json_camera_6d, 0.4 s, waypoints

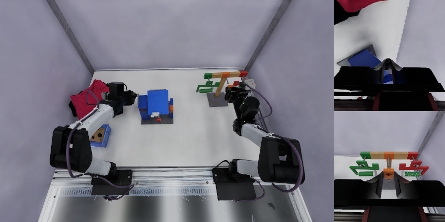R 337 -121 819, -5 -87 49, 100 -6 1, 30. L -192 -90 882, 1 -30 95, -3 -95 -30, 18. Camera 860, -2 -51 -86
{"right": {"position": [0.337, -0.121, 0.819], "rotation": [-0.016, -0.486, -0.874, 0.998, -0.056, 0.013], "gripper": 0.030}, "left": {"position": [-0.192, -0.090, 0.882], "rotation": [-1.000, 0.024, 0.019, -0.028, -0.953, -0.301], "gripper": 0.018}}

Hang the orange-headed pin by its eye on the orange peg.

{"right": {"position": [0.337, -0.121, 0.819], "rotation": [-0.016, -0.486, -0.874, 0.998, -0.056, 0.013], "gripper": 0.000}, "left": {"position": [-0.189, -0.078, 0.917], "rotation": [-1.000, 0.021, 0.013, -0.023, -0.980, -0.197], "gripper": 0.000}}
